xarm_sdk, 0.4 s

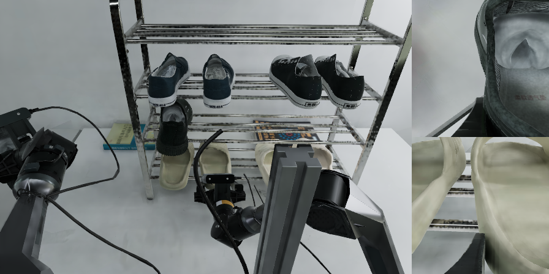R 384 36 91, 97 5 -24, 5 -100 -1, 82. L 241 477 296, 52 70 -49, 79 -61 -2, 76. Camera -242 69 678, 83 0 -56, 1 -100 0
right.set_servo_cartesian([383.9, 36.2, 90.6, -176.9, -76.1, 0.0])
right.set_gripper_position(744)
left.set_servo_cartesian([240.6, 476.6, 296.3, -178.1, -60.5, 50.9])
left.set_gripper_position(691)

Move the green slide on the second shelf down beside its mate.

right.set_servo_cartesian([384.2, 36.2, 90.0, -177.4, -76.2, 0.5])
right.set_gripper_position(850)
left.set_servo_cartesian([236.4, 466.4, 293.6, -177.3, -60.7, 48.0])
left.set_gripper_position(321)
